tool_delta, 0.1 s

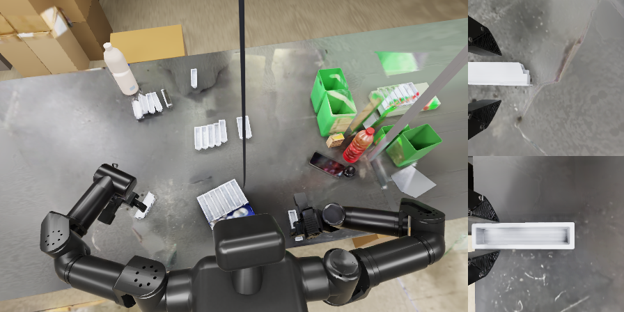R 258 1223 244, 0 100 0, 99 0 15, 36. L -463 1192 364, 0 100 0, -92 0 39, 59. Camera 1268, -2 89 46, 100 2 0

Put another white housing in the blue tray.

R500499501500500500464 L500500500500500500501
